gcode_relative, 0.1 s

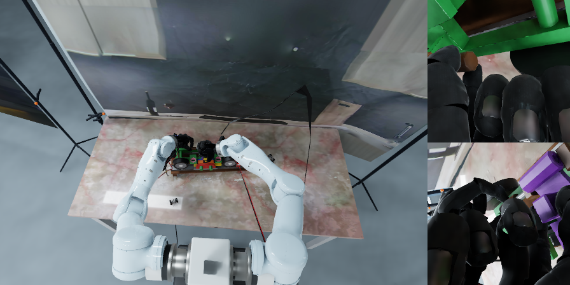R 560 56 169, 49 7 -87, 8 -100 -4, 11, tips -22 -130 201, -1 -151 183, -6 -127 125, 12 -123 117, 18 -112 91. L 588 133 153, -11 -70 -70, 96 10 -26, 13, tips -1 134 207, 11 145 193, 4 121 123, 13 120 110, 29 119 94. Camera -91 -23 1274, 54 3 -84, 5 -100 0

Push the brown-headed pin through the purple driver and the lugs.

T1 G91 G1 X0.0 Y0.0 Z0.0 A0.0 B0.0 C0.0 S0.0
T2 G91 G1 X-0.2 Y2.8 Z0.1 A0.0 B0.0 C0.0 S0.0
